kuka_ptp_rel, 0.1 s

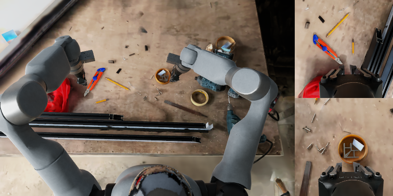R joints -141 -72 66 72 79 -26 -35, 582 -129 48, 9 20 -98, 96 -29 3, 30. L joints 111 68 -37 -85 -77 19 52, 510 301 190, 0 0 -100, -97 -26 0, 17. Camera 54 29 1257, 33 -2 -94, -4 -100 1

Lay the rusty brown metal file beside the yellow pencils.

R: PTP_REL {A1 1.86, A2 3.66, A3 -1.96, A4 4.89, A5 0.05, A6 1.57, A7 2.55}
R: GRIP(29.3)
L: GRIP(16.7)
